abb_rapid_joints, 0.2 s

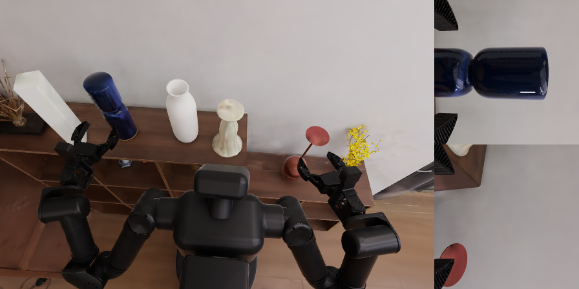R joints 32 -28 -111 -156 -118 75 5, 264 -332 556, 93 27 -26, 28 -96 -1, 105. L joints 36 27 90 -145 81 49 -19, 324 469 588, 99 -11 0, -11 -99 1, 105. Camera -175 4 1358, 49 2 -87, 7 -100 1
T_ROB_R: MoveAbsJ [31.7,-28.0,-111.0,-156.3,-117.9,75.4,5.2], vmax, fine, tool0;
T_ROB_R: g_MoveTo 105.2;
T_ROB_L: MoveAbsJ [35.9,27.1,90.3,-144.9,80.6,48.7,-18.7], vmax, fine, tool0;
T_ROB_L: g_MoveTo 105.2;

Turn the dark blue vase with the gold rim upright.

T_ROB_L: MoveAbsJ [34.3,31.6,85.2,-143.5,80.4,47.7,-13.5], vmax, fine, tool0;
